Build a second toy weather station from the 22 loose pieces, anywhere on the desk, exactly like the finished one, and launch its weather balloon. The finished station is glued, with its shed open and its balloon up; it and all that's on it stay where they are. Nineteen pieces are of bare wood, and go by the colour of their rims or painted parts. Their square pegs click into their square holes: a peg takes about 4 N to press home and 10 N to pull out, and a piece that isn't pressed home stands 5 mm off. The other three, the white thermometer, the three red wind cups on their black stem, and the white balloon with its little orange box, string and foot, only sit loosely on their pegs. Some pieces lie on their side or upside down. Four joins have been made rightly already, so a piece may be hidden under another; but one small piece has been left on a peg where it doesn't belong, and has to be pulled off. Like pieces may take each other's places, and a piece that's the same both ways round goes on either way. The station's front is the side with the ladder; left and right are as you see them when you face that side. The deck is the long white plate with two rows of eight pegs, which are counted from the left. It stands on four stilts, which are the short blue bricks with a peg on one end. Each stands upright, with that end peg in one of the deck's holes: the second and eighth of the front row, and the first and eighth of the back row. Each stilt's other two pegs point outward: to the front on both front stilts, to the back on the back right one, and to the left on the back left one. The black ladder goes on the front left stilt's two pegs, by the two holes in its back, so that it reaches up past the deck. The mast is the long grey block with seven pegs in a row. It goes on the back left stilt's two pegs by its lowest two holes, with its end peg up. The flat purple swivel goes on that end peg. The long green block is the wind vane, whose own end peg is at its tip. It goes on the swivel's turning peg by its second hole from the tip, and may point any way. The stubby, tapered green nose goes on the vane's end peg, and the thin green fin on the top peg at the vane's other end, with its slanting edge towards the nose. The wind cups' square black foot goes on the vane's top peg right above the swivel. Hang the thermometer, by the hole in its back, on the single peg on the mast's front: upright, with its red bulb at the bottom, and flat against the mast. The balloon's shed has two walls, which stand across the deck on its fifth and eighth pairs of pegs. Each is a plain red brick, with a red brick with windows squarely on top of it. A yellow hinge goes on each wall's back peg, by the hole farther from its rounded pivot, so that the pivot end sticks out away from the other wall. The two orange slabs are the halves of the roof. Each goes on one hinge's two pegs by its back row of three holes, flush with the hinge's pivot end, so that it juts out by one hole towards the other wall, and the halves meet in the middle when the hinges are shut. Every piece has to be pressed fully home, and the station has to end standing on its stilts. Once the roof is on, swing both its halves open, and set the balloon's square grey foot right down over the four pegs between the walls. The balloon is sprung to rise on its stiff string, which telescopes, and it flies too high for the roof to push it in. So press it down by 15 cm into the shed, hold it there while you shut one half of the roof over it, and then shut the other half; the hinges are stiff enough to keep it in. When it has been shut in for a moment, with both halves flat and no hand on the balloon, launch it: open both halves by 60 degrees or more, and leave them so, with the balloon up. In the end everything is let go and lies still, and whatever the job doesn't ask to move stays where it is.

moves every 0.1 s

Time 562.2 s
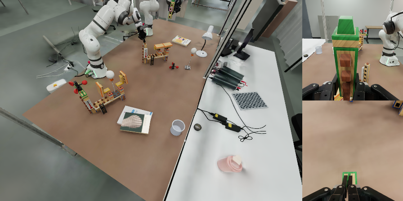C554 R485699627537586466433500426006e427594542 L551612610457526414411499545032e506556755

hold
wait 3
R501486497499496500495 L497499496503499504490
R502473495498493501495 L494499493507497508490
R504451490497488501495 L490499487512494514490
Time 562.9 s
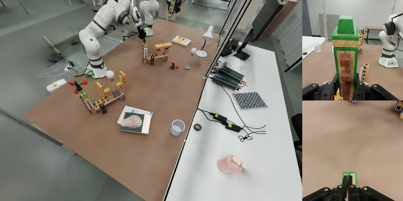C554 R486696626538586467436498423006e427592541 L551612609457527414410492543032e505556755

R505435485495485501495 L486499483516492517490
R505422481494483500495 L484499480519489520490
R504415478493481500495 L484499479521488522490
R503414478492480500495 L485499479521486523490
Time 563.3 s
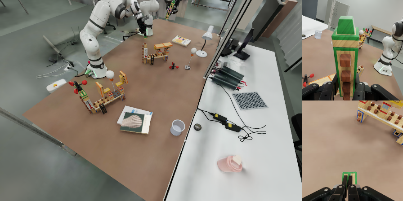C554 R488673622542585469451493413006e423580533 L544611603459534415411465529032e503555753

R504414477491480500495 L487500479522486524490
R505416478491480500495 L488502479522485524490
R506417480491480500495 L489504478522484524490
R506418481491480500495 L490506476522483523490
